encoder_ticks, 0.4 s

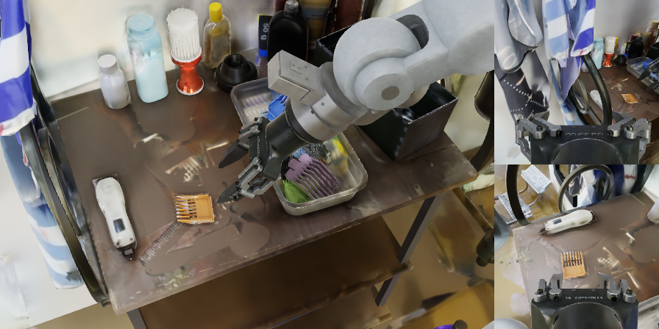R joints -149 -74 89 99 98 -24 7, 450 149 63, 21 57 -79, 95 -32 2, 57. L joints 141 -54 -114 -122 -52 34 52, 304 464 235, 77 -29 -56, -37 -93 -3, 102. Camera 23 252 703, 56 -19 -81, -32 -95 0
355,1211,3061,3179,3159,1779,2131,57,3654,1436,755,657,1461,2432,2636,102

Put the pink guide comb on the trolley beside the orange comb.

403,1229,3070,3320,3384,1783,2438,57,3654,1436,755,657,1461,2432,2636,102
